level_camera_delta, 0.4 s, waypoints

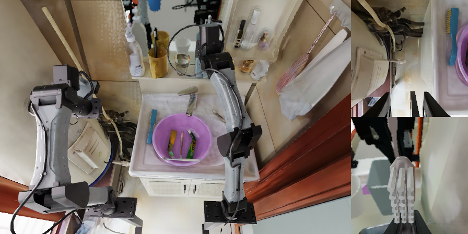R 138 447 676, 18 33 93, 98 -1 -18, 10. L -306 555 414, 1 89 46, 100 0 -3, 32. Camera 873, -1 82 57, 100 1 0

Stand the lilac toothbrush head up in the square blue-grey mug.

R499511504497499501490 L500500500500500500501
